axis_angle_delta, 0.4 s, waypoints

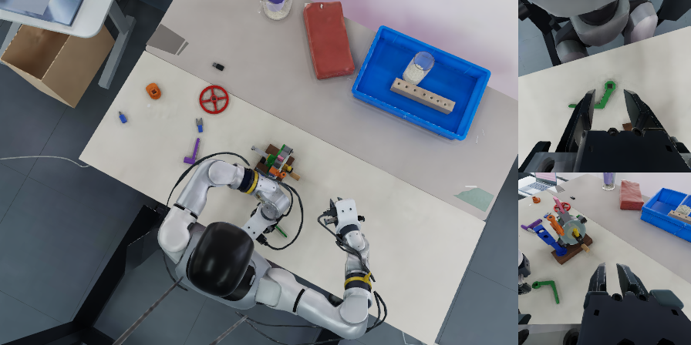R 273 -197 150, 63 51 -58, 63 -78 0, 16. L 133 -29 52, -37 13 -92, 35 94 -1, 41. Camera 49 -72 1468, 16 7 -98, 40 -91 0

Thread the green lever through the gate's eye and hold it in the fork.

right position: -0.1 0.0 -0.1; rotation: 0.32 -0.39 0.87 0.5; gripper: 1.6
left position: 0.5 -0.2 0.0; rotation: 0.32 -0.95 0.05 1.4
